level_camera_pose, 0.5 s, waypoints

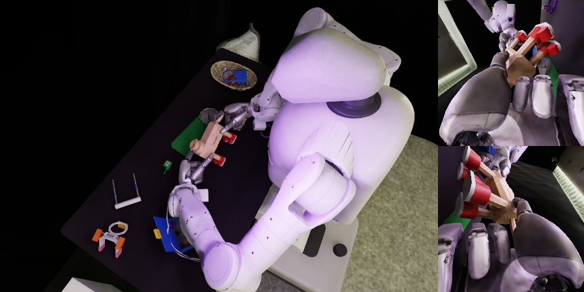R 3 874 587, -60 23 -76, 57 -55 -61, 55, tips -55 -62 202, -53 -131 202, -25 -77 96, -5 -81 91, 14 -87 80. L -45 918 502, 74 -3 67, -55 56 62, 62, tips -50 60 200, -50 134 199, -22 72 103, -2 75 100, 16 82 87. Camera 1045, 0 86 51, 100 0 0
R501719397440523424557445439055t500500500i500500500m500500500r500500500l500500500 L489729376574497567445556562062t500500500i500500500m500500500r500500500l500500500

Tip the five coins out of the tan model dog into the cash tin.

R501718397440524424557447438040 L481724370574497567445556562082t497491500i496508500
